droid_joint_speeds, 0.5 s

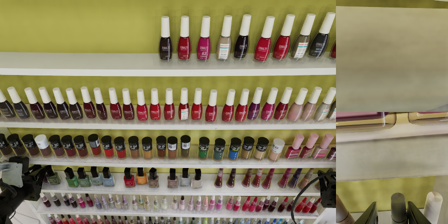R joints -35 146 57 78 -35 -5, 476 -465 -64, 99 1 -14, 0 -100 -2, 29. L joints 27 144 54 74 32 8, 489 403 -76, 97 -10 -22, -10 -100 0, 30. Camera 66 -16 503, 77 3 -63, 2 -100 -1

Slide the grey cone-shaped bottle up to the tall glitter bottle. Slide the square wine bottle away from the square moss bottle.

[-0.01, -0.01, 0.02, -0.02, -0.02, -0.01, 0.91, 0.01, 0.00, 0.02, 0.00, 0.05, 0.00, 0.90]
